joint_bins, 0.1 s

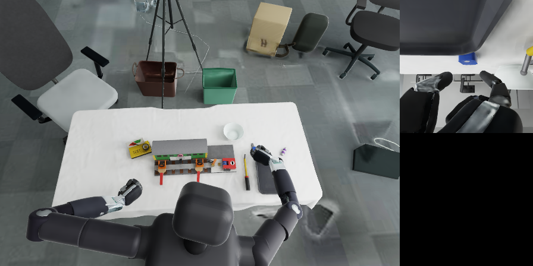R joints -55 -51 47 -47 117 -9 -41, 513 -311 34, 84 12 -53, -14 99 0, 40, tips 17 11 127, 21 80 147, 6 39 86, -11 34 83, -29 33 81. L joints -14 90 -58 -128 -105 20 -16, 248 308 131, 79 23 -57, 29 -96 0, 27, tips -35 10 128, -33 69 144, -11 34 85, 6 36 82, 22 39 80. Camera -10 -12 1197, 46 2 -89, 7 -100 2

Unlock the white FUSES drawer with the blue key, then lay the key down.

128 129 128 129 128 129 128 122 128 128 128 128 128 128 128 128 128 128 128 128 128 128 128 128 128 128 128 128 128 128 90 128 128 128 128 128 128 128 128 128 128 128 128 128 128 128
